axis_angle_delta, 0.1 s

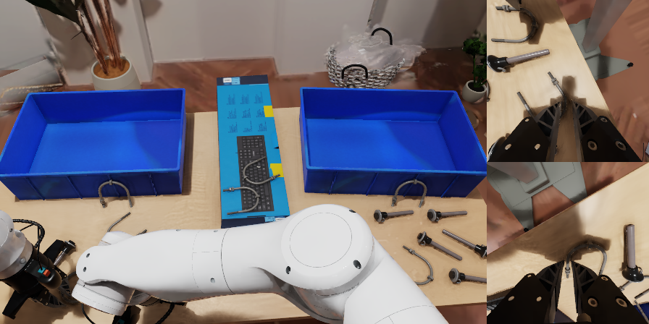R 376 150 21, 26 -11 -96, 40 92 0, 15. L 353 351 20, -9 -26 -96, -93 35 -1, 14. Camera 81 -5 796, 62 0 -78, 0 -100 0

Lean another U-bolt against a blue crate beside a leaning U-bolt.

right position: 0.1 0.0 -0.2; rotation: 0.28 0.96 -0.06 0.2; gripper: 1.4
left position: 0.1 0.0 -0.1; rotation: -0.28 -0.78 -0.56 0.1; gripper: 1.4
